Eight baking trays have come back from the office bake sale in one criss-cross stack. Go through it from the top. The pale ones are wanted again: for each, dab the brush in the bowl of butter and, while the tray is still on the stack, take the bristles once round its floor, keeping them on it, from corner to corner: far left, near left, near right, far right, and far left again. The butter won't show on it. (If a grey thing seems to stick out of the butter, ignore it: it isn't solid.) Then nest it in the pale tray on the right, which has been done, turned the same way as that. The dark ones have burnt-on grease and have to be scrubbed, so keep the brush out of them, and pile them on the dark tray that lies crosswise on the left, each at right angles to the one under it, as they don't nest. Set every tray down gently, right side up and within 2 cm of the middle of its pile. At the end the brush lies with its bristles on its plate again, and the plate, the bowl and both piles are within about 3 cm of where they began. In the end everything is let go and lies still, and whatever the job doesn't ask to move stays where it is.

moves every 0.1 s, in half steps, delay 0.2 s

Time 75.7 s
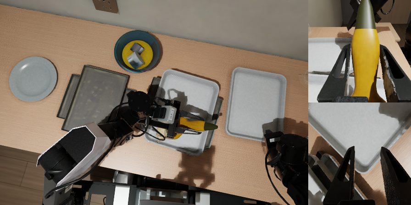C578 R594689264505580560542552426028 L538666267598497480480500402034

R533510511494444504500 L598516466
R533508513494442506500 L594514467
R531506512494440506500 L586514469
R527500512494450506500 L568514477
R521498510494458506500 L555512482
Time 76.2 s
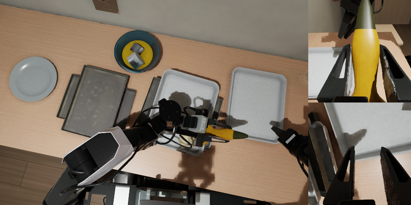C578 R600688268470579553577553464028 L559666260598497480480501402034

R513494507498468506500 L537514505
R508494503498480506500 L524516524
R502498498498490504500 L522520552
R498502498 L523524570496498504490
R494506496496500504500 L529526588496496504490
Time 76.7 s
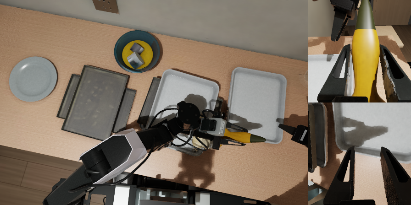C578 R603685270458579545583553484028 L567667262597497478478501403034

R494508496496500506500 L531528594
R494506496496498506500 L529528590
R494508494496498504500 L525530584
R496506496 L519518567498498500490
R498502498 L512504553
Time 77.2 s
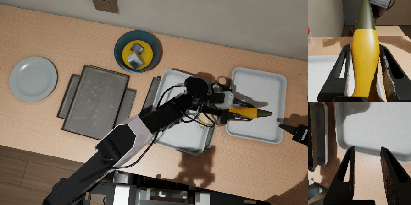C578 R603685270457579544583554484028 L574667281598498479479500402034

L490496533500500498490
L470486522504500496490
L446488522
L430484527
L414484533
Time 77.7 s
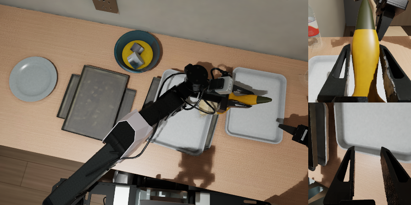C578 R603686269456579543582554484028 L571667287597496478478501402034

L407488537
L410492535500496500490
L420496534
L438498527
L452502522500498500490
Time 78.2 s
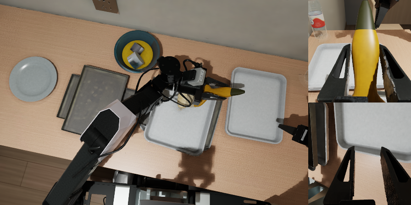C578 R603686269456579543582554484028 L552668294598496478478500402034

L473500512
L489500509
L496500504
hold
hold
